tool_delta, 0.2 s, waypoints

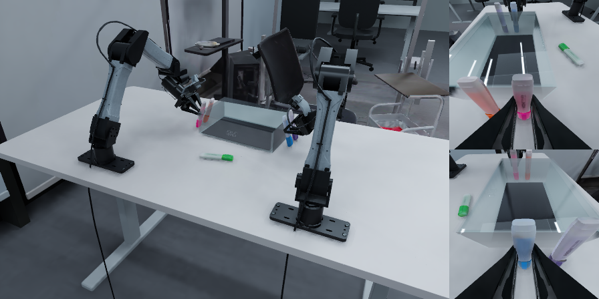R 229 546 1130, -73 54 43, 50 -1 87, 24. L -100 540 1282, 73 54 -42, -50 1 -86, 24. Camera 616, 0 49 87, 100 1 0

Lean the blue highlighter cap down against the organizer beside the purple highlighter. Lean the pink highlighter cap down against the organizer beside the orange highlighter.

R500500500500500500491 L500500500500500500491
